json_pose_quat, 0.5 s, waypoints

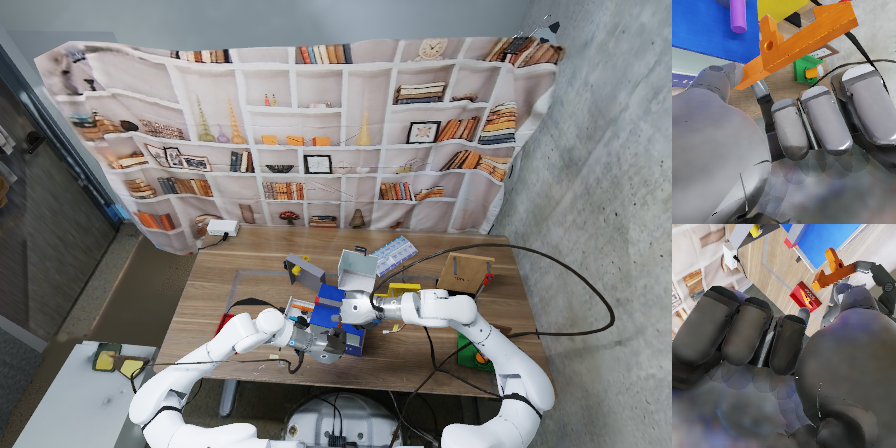R 378 4 391, 38 17 -91, -28 -92 -28, 33, tips -56 -135 238, -54 -178 238, -21 -135 138, -1 -137 134, 13 -143 127. L 382 35 268, 78 -34 -53, -41 -91 -2, 7, tips -58 157 213, -58 174 213, -33 154 123, -15 157 118, 1 164 112. Camera -62 9 1343, 64 3 -77, 4 -100 -1
{"right": {"position": [0.378, 0.004, 0.391], "rotation": [0.117, -0.963, 0.169, -0.177], "gripper": 0.033, "thumb": [-0.056, -0.135, 0.238], "index": [-0.054, -0.178, 0.238], "middle": [-0.021, -0.135, 0.138], "ring": [-0.001, -0.137, 0.134], "little": [0.013, -0.143, 0.127]}, "left": {"position": [0.382, 0.035, 0.268], "rotation": [0.094, 0.853, -0.187, 0.478], "gripper": 0.007, "thumb": [-0.058, 0.157, 0.213], "index": [-0.058, 0.174, 0.213], "middle": [-0.033, 0.154, 0.123], "ring": [-0.015, 0.157, 0.118], "little": [0.001, 0.164, 0.112]}}

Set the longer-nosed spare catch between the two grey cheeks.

{"right": {"position": [0.380, 0.006, 0.384], "rotation": [0.120, -0.965, 0.167, -0.165], "gripper": 0.032, "index": [-0.053, -0.178, 0.238]}, "left": {"position": [0.380, 0.024, 0.279], "rotation": [0.095, 0.844, -0.203, 0.488], "gripper": 0.000, "index": [-0.058, 0.173, 0.213]}}
